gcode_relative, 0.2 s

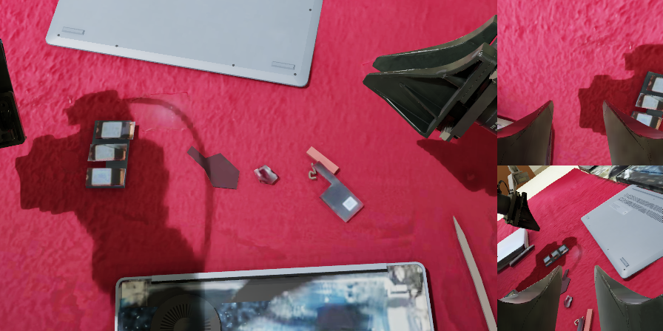R 465 -105 137, 52 84 14, 78 -40 -49, 32. L 435 298 78, 55 13 -82, 21 -98 -1, 50. Camera 158 12 702, 35 2 -94, 1 -100 -2

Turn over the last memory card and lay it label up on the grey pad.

M2
